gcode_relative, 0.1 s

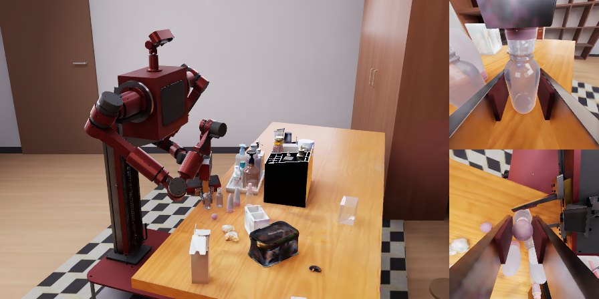R 286 -109 99, 0 -1 -100, -29 96 -1, 23. L 290 -107 40, 54 -80 -26, -83 -56 -1, 29. Camera 944 -1679 903, -32 88 -34, 94 34 0

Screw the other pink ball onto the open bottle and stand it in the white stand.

T1 G91 G1 X0.0 Y0.4 Z-0.4 A0.0 B0.0 C0.0 S0.0
T2 G91 G1 X0.4 Y0.5 Z0.0 A0.0 B0.0 C0.0 S0.0
